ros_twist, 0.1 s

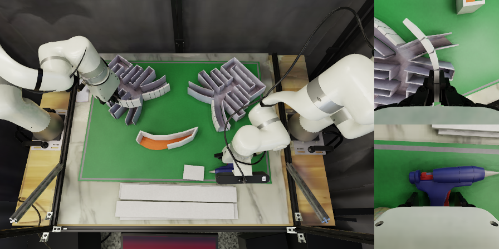R -135 -229 18, 0 0 -100, -3 100 0, 63. L 76 225 131, -4 -8 -100, -89 46 0, 7. Camera -332 -57 970, 34 1 -94, 0 -100 -1

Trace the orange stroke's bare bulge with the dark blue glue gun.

right_twist: {linear: {x: 0.000, y: 0.000, z: 0.000}, angular: {x: 0.00, y: 0.00, z: 0.00}}
right_gripper: {position: 0.060}
left_twist: {linear: {x: 0.000, y: 0.000, z: 0.000}, angular: {x: 0.00, y: 0.00, z: 0.00}}
left_gripper: {position: 0.000}
